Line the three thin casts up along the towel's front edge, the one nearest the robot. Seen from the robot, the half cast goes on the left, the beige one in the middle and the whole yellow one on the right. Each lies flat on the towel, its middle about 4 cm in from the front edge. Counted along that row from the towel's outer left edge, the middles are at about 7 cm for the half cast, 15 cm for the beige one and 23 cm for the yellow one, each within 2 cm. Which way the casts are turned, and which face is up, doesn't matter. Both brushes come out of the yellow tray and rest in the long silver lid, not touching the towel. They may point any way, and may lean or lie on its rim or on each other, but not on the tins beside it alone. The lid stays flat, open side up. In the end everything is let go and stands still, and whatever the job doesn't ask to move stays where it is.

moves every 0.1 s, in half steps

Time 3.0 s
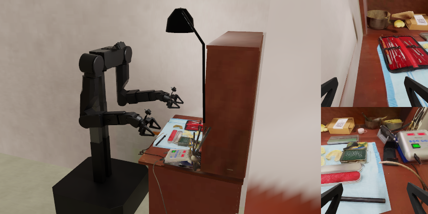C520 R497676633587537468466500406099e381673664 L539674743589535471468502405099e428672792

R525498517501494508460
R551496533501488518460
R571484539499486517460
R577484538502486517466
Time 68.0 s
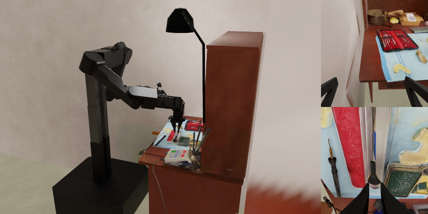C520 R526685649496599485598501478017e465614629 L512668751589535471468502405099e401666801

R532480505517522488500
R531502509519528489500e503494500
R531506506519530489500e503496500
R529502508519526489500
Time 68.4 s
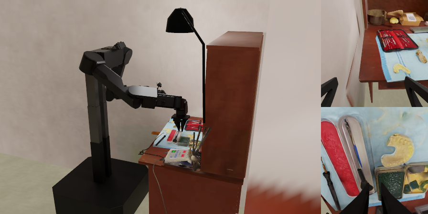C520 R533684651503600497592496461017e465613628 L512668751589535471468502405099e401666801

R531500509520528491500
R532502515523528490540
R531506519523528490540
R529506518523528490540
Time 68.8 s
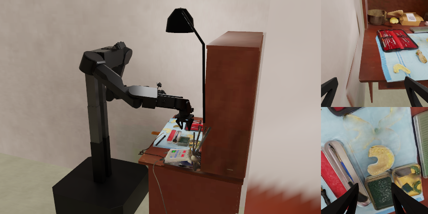C520 R541682652513599509582494443055e465614629 L512668751589535471468502405099e401666801

R525510520525528491525
R518520519523528493514
R517524521523528493505
R511534519518520496500
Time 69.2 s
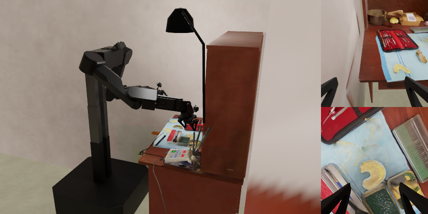C520 R548682655524595518570496429075e464616630 L512668751589535471468502405099e401666801

R506538515514512498500
R501540511510510500500
R496540505506510502500
R493534502503506502500
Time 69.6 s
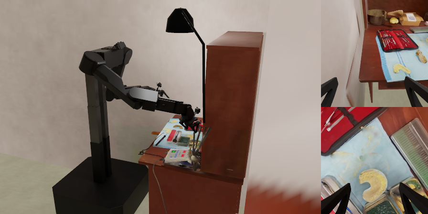C520 R550686657527594522565499424075e465618632 L512668751589535471468502405099e401666801

R490530503
R489530504
R489534504
R488534503
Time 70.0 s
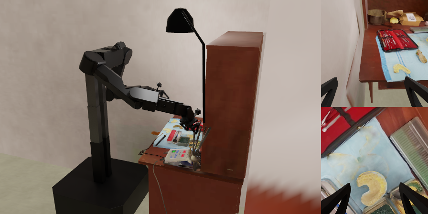C520 R551688656528593522565499424075e466618633 L512668751589535471468502405099e401666801

R486534504
R486528502
R486522502
R488520503
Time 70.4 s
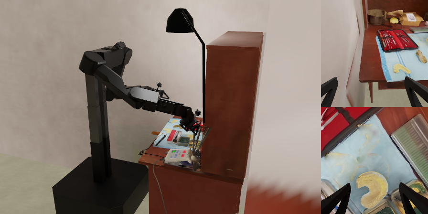C520 R550690656528593522564499424075e466618634 L512668751589535471468502405099e401666801

R488520503
R489518504
R489518504
R489516504
R493510502
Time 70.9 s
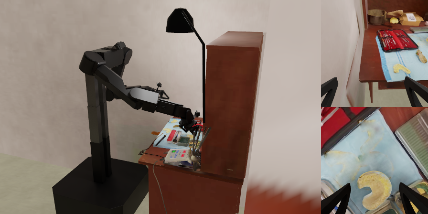C520 R549692657527594523565500424075e466619634 L512668751589535471468502405099e401666801

hold
hold
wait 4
R500506500
R500512500
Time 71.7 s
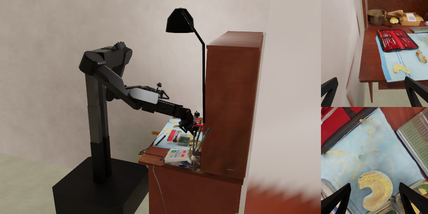C520 R549693657527594523565500424075e466619635 L512668751589535471468502405099e401666801

R500518503
R498516503
R499514502
R503514500
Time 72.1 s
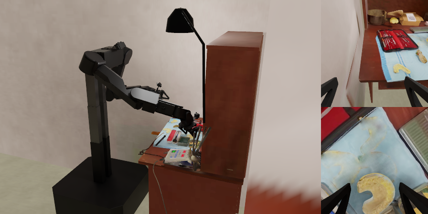C520 R549695657527593523565500424075e467619636 L512668751589535471468502405099e401666801

R501518498
R503510500
R501504498
hold
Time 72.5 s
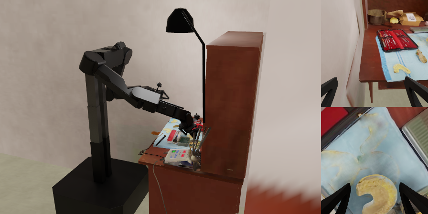C520 R549697658527594523565500424075e468619638 L512668751589535471468502405099e401666801

R501502498499500502460
R501502498499500502460
R500502497499502502460
R498502496500502500460
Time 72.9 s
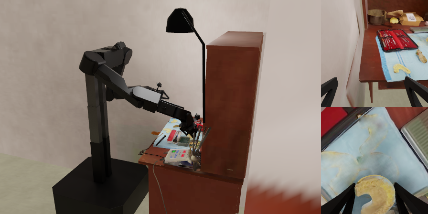C520 R549697658526594523565500424059e469618639 L512668751589535471468502405099e401666801

R498500499502500501460
R497502500502500501460
hold
hold
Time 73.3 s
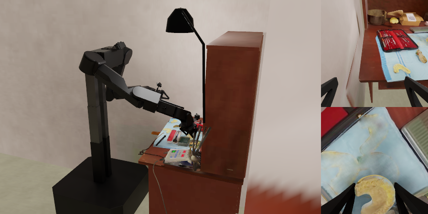C520 R549697658526594523565500424059e469618639 L512668751589535471468502405099e401666801

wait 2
R504492498
R510484500
R513464500
R513450500
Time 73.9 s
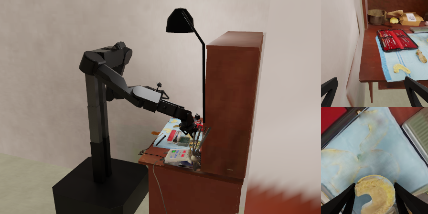C520 R549697657523595522564502423059e469618639 L512668751589535471468502405099e401666801

R518430504502498494490
R518418504503498492490
R499436530505488491490
R481460556503476490490
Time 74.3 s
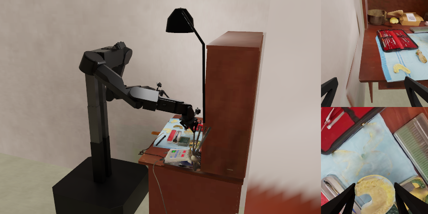C520 R549686658523595522567500425059e466618633 L512668751589535471468502405099e401666801

R465482580503470492490
R469496565505478497490
R471490559505478497490
R468486556501476496490
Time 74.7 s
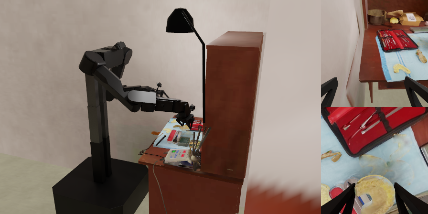C520 R543685670521594526577501436059e462623632 L512668751589535471468502405099e401666801

R460490570502472497490
R467494555502478497490
R468492554502480497490
R464488558501476498490e489522507
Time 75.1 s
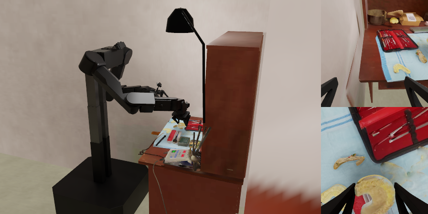C520 R536685679517595528585501447059e461626632 L512668751589535471468502405099e401666801

R456492572502472497490
R471494559505480497490
R472486564504478495490
R468484569501474496490
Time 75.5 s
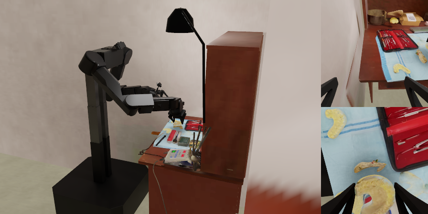C520 R529685688513594530591501459059e459629633 L512668751589535471468502405099e401666801

R456488585502468497490
R464492571504476498490
R467494568505478497490
R465498564504476498490
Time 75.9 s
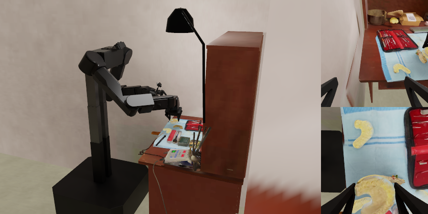C520 R523685698508594532596501472059e460631636 L512668751589535471468502405099e401666801

R460502570504472498490
R472500557504480498490
R488510531502490497490
R496522512
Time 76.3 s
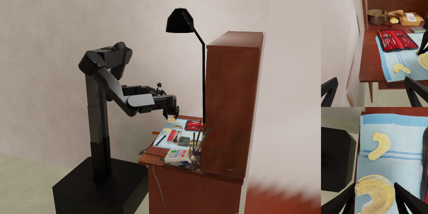C520 R519687705506594534598500482059e460633639 L512668751589535471468502405099e401666801

R493528509
R493528509
R495522509
R498512509
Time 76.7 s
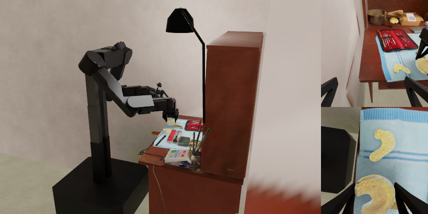C520 R518692705506594534598500482059e460634640 L512668751589535471468502405099e401666801

R498510509
R499512507
R499516507
R497516508
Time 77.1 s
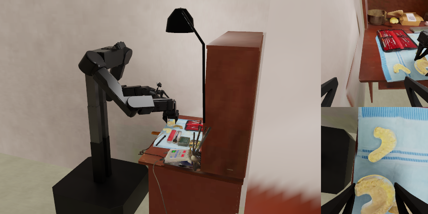C520 R519694705506594534598500482058e460634641 L512668751589535471468502405099e401666801

R497510508
R497506508
R498502509
R498500509500498500514
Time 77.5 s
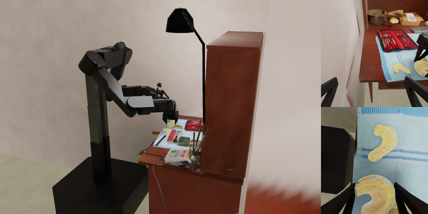C520 R519695705506594534598500482059e460634641 L512668751589535471468502405099e401666801

R497498510500498500512
R498498512501498498511
R498500509
R498500503
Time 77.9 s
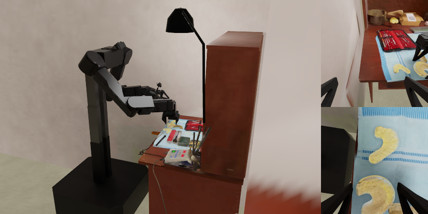C520 R519696706506594534598500483069e460635641 L512668751589535471468502405099e401666801

hold
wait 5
R503482502
R506464502
R508436503
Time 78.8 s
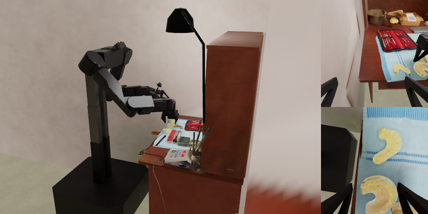C520 R517694707503594533599502484069e460634641 L512668751589535471468502405099e401666801

R511416499
R516424467
R520442429501502493500
R516466416
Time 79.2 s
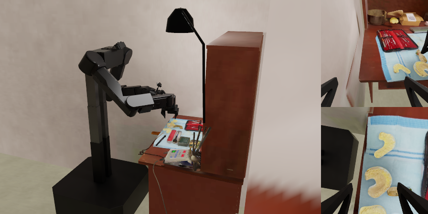C520 R517684702504594534599502484069e459632636 L512668751589535471468502405099e401666801

R513468416
R511460425
R515460430
R515462423
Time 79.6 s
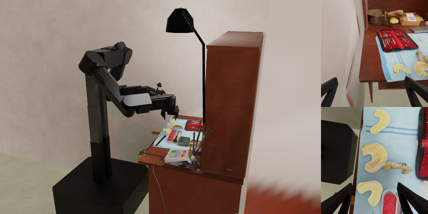C520 R516680690504594534599502484069e456628627 L512668751589535471468502405099e401666801

R512460423e490454451
R514462424e493452454
R513462416
R507466427
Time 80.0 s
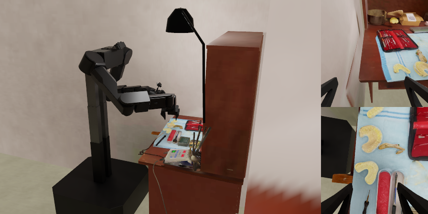C520 R517675677505594534599501485069e454622620 L512668751589535471468502405099e401666801

R509470431
R511474450
R513478454
R511478457
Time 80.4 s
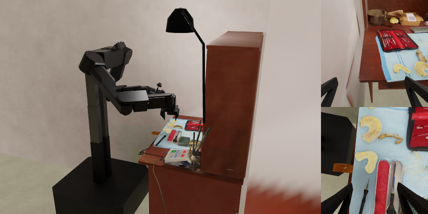C520 R516673671504594534599501486069e452619617 L512668751589535471468502405099e401666801

R514476450
R514478453500506500500
R513480462
R512480466
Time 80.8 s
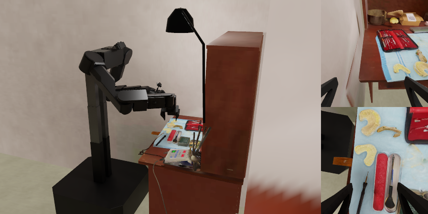C520 R516671666504594534599501486069e451617615 L512668751589535471468502405099e401666801

R510482465
R511482463
R513482464500506497500
R514480470500506497500
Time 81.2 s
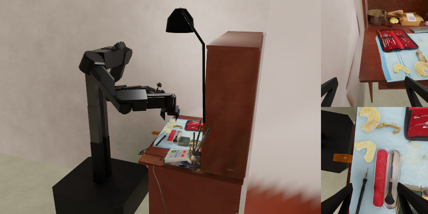C520 R516671664504594535599502486069e451616614 L512668751589535471468502405099e401666801

R511484473
R512484479
R511486480
R511484480
R511486480
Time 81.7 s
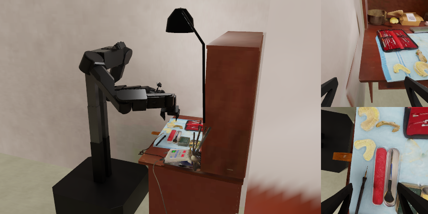C520 R516670663504594534599501485069e450616613 L512668751589535471468502405099e401666801

R510488485
R506494492
R502496497
R501496498
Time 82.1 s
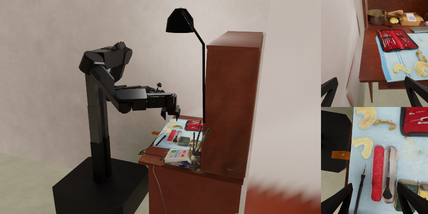C520 R517669661505594534599501484069e450615613 L512668751589535471468502405099e401666801

hold
hold
hold
hold
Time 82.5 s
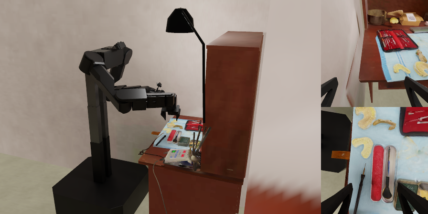C520 R517669661505594534599501483069e450615613 L512668751589535471468502405099e401666801

hold
hold
hold
hold
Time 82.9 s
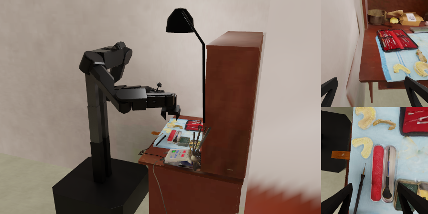C520 R517669661505594534599500483069e450615613 L512668751589535471468502405099e401666801

hold
hold
hold
hold
